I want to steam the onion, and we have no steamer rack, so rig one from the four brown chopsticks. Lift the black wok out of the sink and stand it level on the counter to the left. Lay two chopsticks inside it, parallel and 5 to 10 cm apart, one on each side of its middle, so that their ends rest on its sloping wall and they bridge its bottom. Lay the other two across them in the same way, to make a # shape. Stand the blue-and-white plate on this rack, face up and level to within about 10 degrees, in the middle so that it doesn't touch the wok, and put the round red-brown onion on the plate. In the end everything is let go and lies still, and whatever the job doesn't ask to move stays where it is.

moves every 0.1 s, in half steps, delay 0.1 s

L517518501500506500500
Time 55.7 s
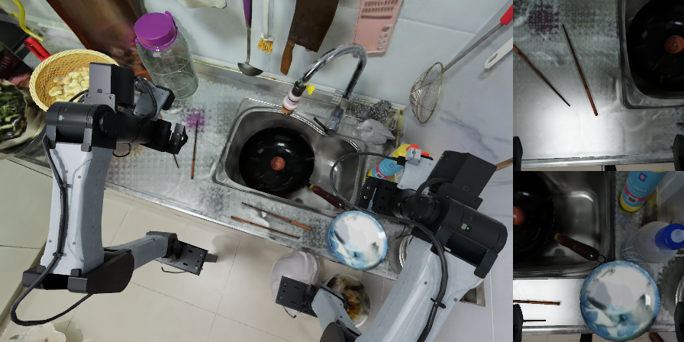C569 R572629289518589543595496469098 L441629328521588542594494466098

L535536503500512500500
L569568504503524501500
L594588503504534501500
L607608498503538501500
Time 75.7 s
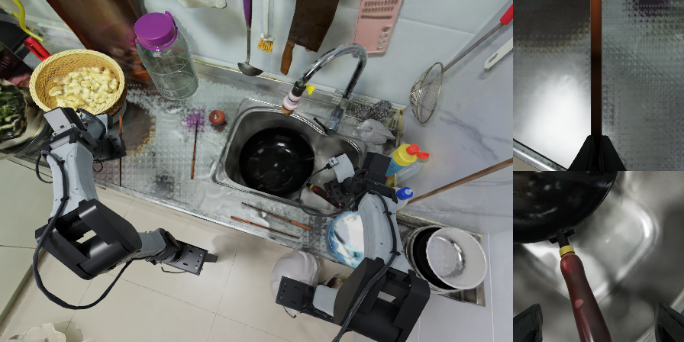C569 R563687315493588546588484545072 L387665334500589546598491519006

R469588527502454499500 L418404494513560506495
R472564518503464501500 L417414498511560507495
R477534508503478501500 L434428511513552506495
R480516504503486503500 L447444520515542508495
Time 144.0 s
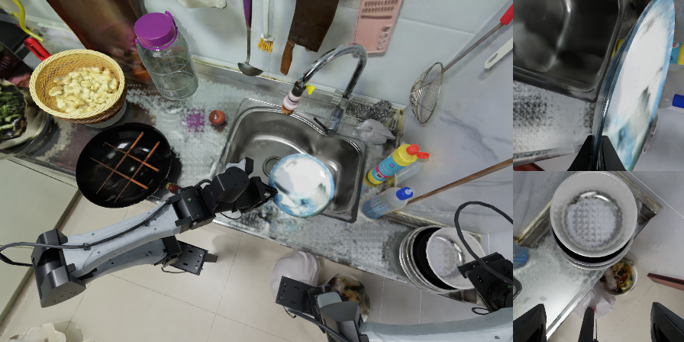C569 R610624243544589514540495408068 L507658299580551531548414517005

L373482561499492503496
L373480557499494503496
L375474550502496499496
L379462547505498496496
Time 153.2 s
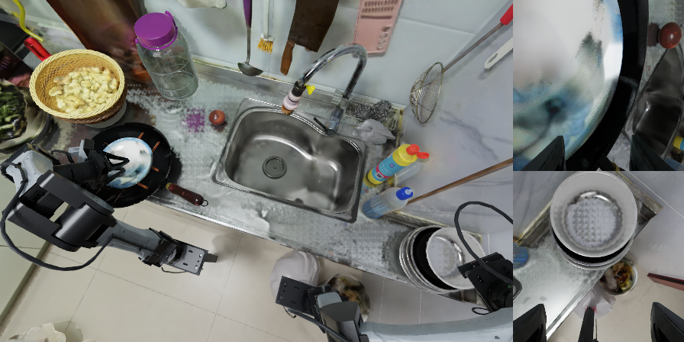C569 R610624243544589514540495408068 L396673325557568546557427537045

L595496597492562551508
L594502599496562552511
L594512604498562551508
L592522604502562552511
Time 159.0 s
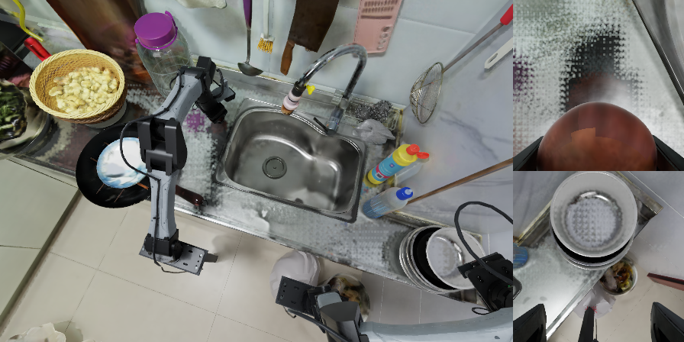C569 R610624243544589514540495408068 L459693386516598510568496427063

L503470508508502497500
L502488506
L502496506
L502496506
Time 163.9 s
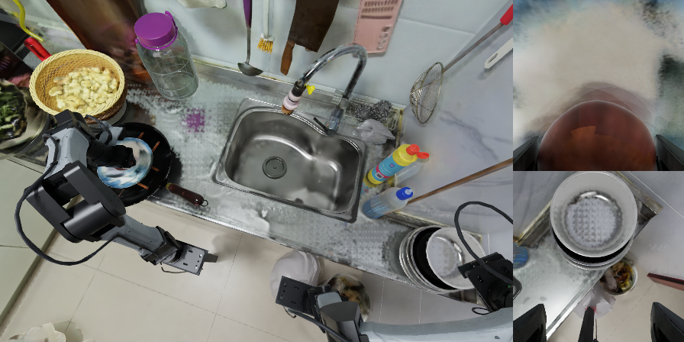C569 R610624243544589514540495408068 L384684332507598516600494496078

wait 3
L498482501506500504500
L498462501511500507500
L499424498520500515500
L501386497530500522500
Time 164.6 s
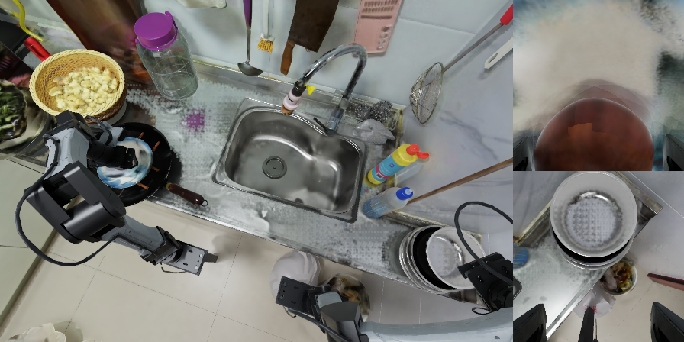C569 R610624243544589514540495408068 L384683331506598517600495496085

L511362482534500525500
L519360468531500523500
L520378466525500519500
L516394472522500516500
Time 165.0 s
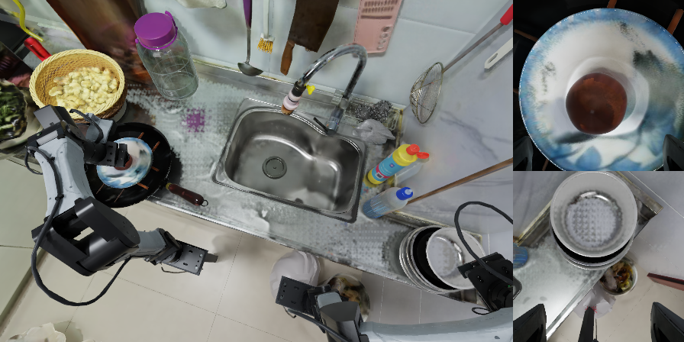C569 R610624243544589514540495408068 L386663328495594533600507496085

L507414483519500513500
L502422493519500513500
L498438501516500511500
L499452503511502509500
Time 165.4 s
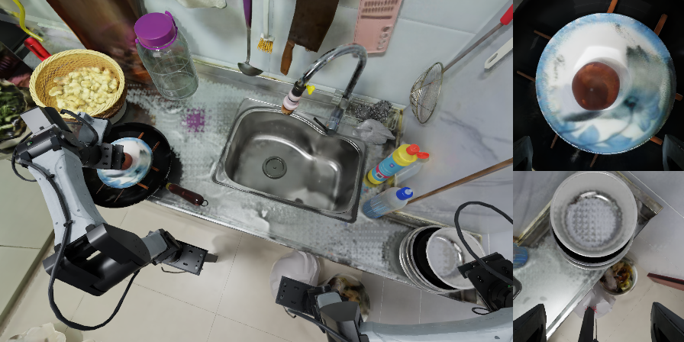C569 R610624243544589514540495408068 L388655324491592538599511497085

L497460505509502508500
L496462506509502508500
L496462508509502508500
L496464508509500508500
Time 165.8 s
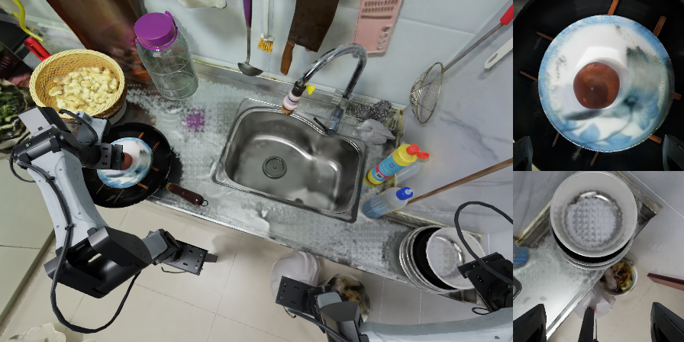C569 R610624243544589514540495408068 L389653323490592539599512497085

L497470505508500506500
L501482502506500504500
L500490500
hold
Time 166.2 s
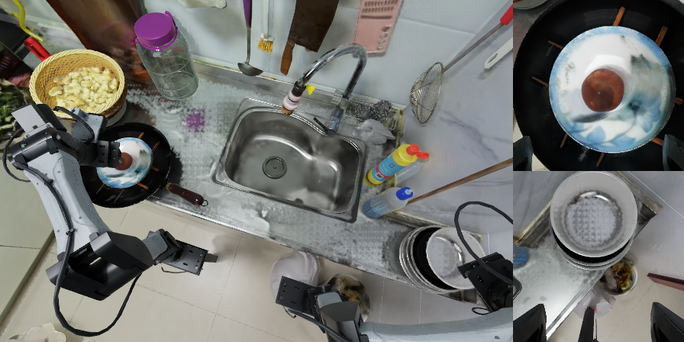C569 R610624243544589514540495408068 L388649324488590542599515498085

hold
hold
hold
hold
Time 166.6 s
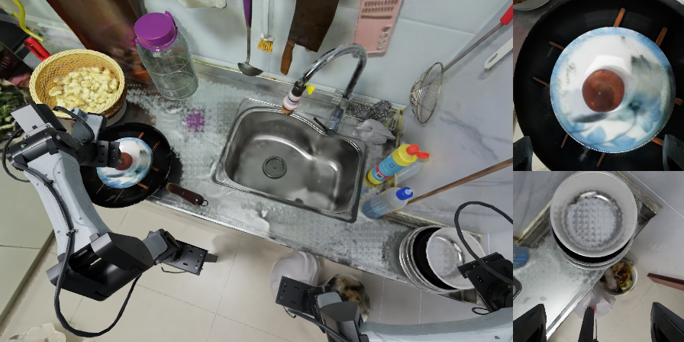C569 R610624243544589514540495408068 L388649324488590543599515498085

hold
hold
hold
hold
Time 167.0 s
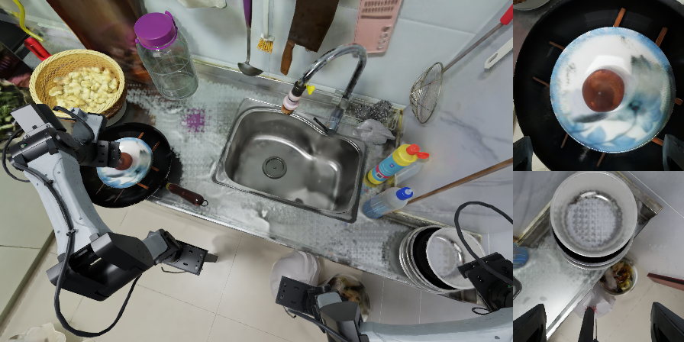C569 R610624243544589514540495408068 L388649324488590543599515498085

hold
hold
hold
hold
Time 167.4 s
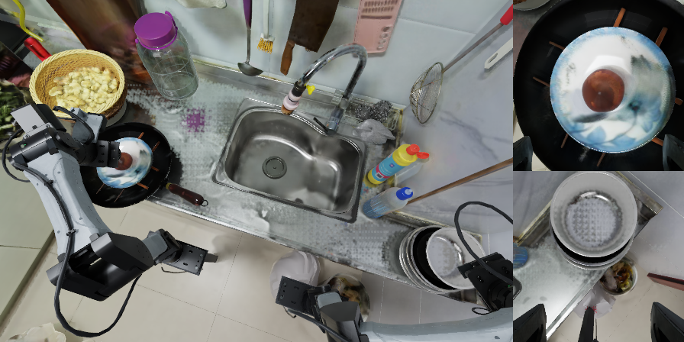C569 R610624243544589514540495408068 L388649324488590543599515498085

done
